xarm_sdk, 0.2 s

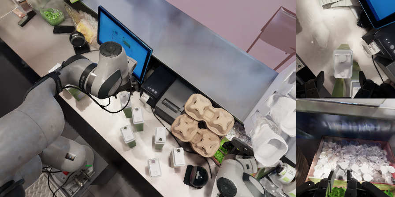R 579 -254 92, 73 -1 -68, 5 -100 7, 27. L 356 303 252, 0 0 -100, 81 -59 0, 71. Camera 155 -29 1106, 28 26 -92, 67 -74 0
right.set_servo_cartesian([578.7, -253.8, 91.8, 173.9, -46.7, 7.2])
right.set_gripper_position(261)
left.set_servo_cartesian([356.1, 303.1, 251.7, 179.9, -0.1, 54.0])
left.set_gripper_position(676)

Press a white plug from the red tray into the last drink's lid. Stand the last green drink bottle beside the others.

right.set_servo_cartesian([586.2, -257.5, 100.5, 173.8, -47.8, 7.6])
right.set_gripper_position(260)
left.set_servo_cartesian([356.2, 302.9, 251.8, 179.9, -0.2, 54.1])
left.set_gripper_position(677)
